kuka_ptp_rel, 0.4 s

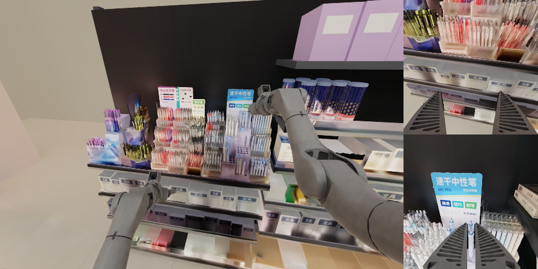R joints -16 -4 1 -69 1 -56 3, 782 -268 395, 92 0 -39, 0 -100 -1, 14. L joints 67 0 0 -103 1 55 0, 533 221 44, 77 -1 -64, -1 -100 0, 119. Base. Camera -108 23 678, 90 -1 -44, -1 -100 -1

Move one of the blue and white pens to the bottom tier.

R: PTP_REL {A1 0.00, A2 0.02, A3 0.00, A4 0.14, A5 0.00, A6 0.44, A7 0.00}
R: GRIP(13.5)
